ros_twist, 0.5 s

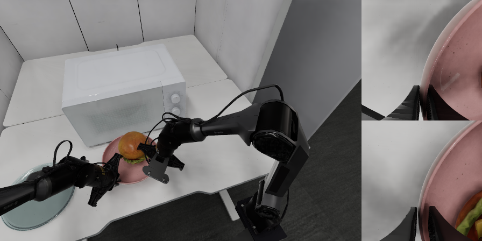R 244 -37 89, 20 23 -95, 59 75 30, 11. L 229 109 87, 22 -22 -95, 69 -65 31, 6. Camera -103 -9 724, 62 -21 -76, -32 -95 0

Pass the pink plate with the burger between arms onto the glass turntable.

right_twist: {linear: {x: -0.017, y: -0.017, z: 0.092}, angular: {x: 0.01, y: -0.01, z: 0.01}}
right_gripper: {position: 0.028}
left_twist: {linear: {x: -0.005, y: 0.026, z: 0.015}, angular: {x: -0.03, y: -0.04, z: 0.06}}
left_gripper: {position: 0.000}
